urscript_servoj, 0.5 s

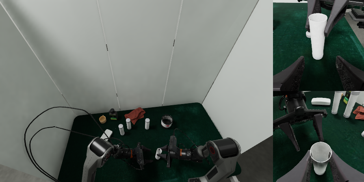R joints 5 98 -9 -67 -59 5, 197 -111 102, 31 82 -47, 94 -35 1, 31. L joints -39 121 -38 56 -58 -11, 192 -48 68, 2 -90 -43, -100 -3 1, 61. Camera -80 37 975, 70 -4 -71, -8 -100 -3
servoj([0.0932, 1.7165, -0.1609, -1.1736, -1.0226, 0.0933]) # right
rq_move(176) # right
servoj([-0.6798, 2.1064, -0.6578, 0.9813, -1.0169, -0.1971]) # left
rq_move(99) # left

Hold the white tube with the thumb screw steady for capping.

rq_move(255) # right
servoj([-0.6784, 2.1070, -0.6660, 0.9813, -1.0207, -0.1917]) # left
rq_move(97) # left
